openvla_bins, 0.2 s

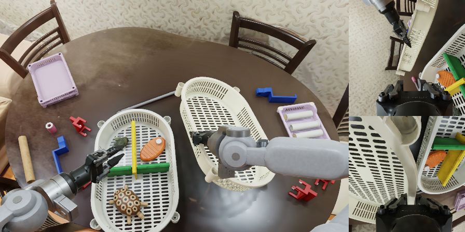R 66 60 946, -33 -9 94, -94 7 -33, 16. L -160 108 827, 64 -39 67, -9 82 56, 33. Camera 1026, 0 -53 -85

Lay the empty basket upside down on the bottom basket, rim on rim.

124 114 107 112 120 143 0 146 118 105 177 144 143 83
